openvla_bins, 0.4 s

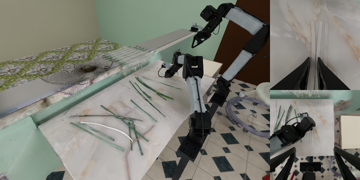R 429 -322 926, -33 54 78, 66 -46 60, 98. L 276 -125 1154, -31 37 88, 63 -61 48, 22. Camera 617, 0 -79 -61

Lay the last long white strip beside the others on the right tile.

128 128 128 128 128 128 255 127 120 120 128 128 128 57
